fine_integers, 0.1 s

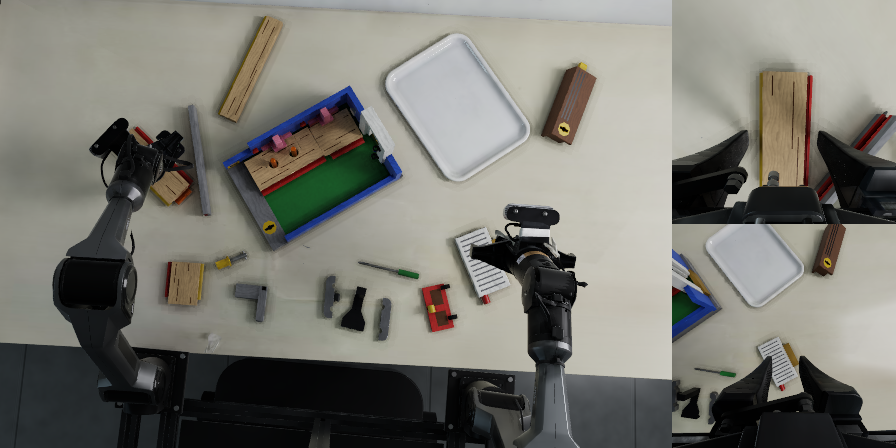R 281 -317 157, 40 0 -92, -2 -100 -1, 37. L 396 350 24, 18 20 -96, 77 -64 1, 92. Camera 127 -26 1315, 14 1 -99, 7 -100 0
28061,-31681,15707,-30703,387,-6437,3696,39602,35025,2366,-27268,-12828,-3819,9245

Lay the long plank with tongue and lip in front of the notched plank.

28058,-31660,15706,-30691,398,-6442,3782,39409,35084,2076,-27199,-12833,-3673,9329
